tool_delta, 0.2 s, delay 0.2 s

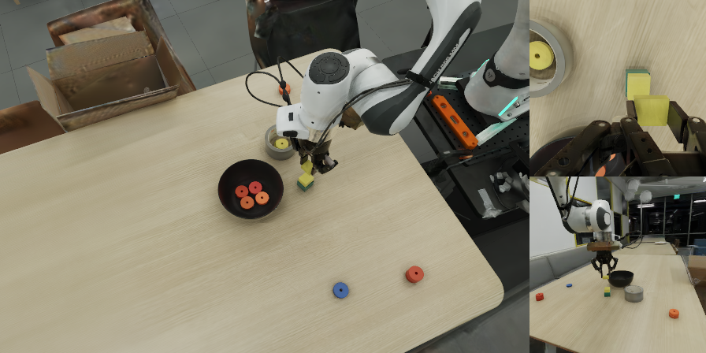R 107 844 463, 0 100 0, 67 0 -74, 31. Camera 958, -1 89 46, 100 1 0

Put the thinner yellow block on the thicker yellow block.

R502498526500500500469
